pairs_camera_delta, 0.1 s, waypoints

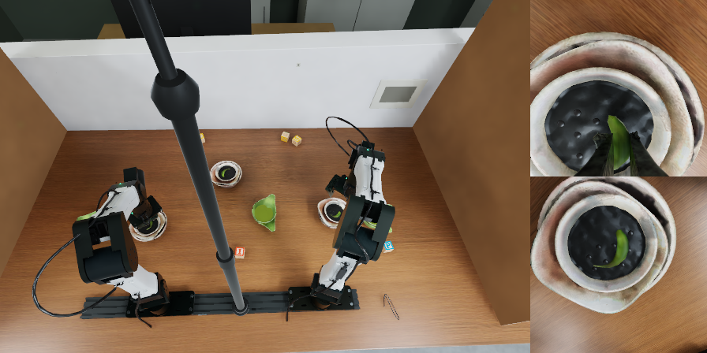R 271 89 971, -2 55 83, 80 51 -32, 100. L -405 152 1005, -13 45 88, 73 -56 39, 10. Camera 995, 2 -56 -83

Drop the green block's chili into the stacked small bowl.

R: position x=+0 y=+0 z=+0 rotation rx=-0.3 ry=+0.1 rz=-0.1 grip=+1 | L: position x=-4 y=-1 z=-1 rotation rx=+0.5 ry=-0.5 rz=+0.1 grip=-10
